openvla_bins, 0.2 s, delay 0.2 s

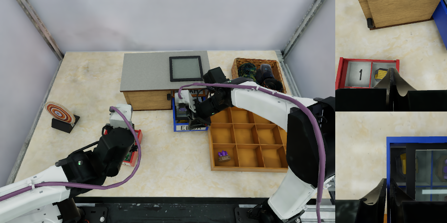R 79 53 712, -70 44 56, -2 -80 60, 4. L -123 61 636, 13 -56 82, 99 11 -8, 0. Camera 709, -2 -50 -87

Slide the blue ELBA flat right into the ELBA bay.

128 127 127 128 128 128 0 128 128 128 128 128 128 0
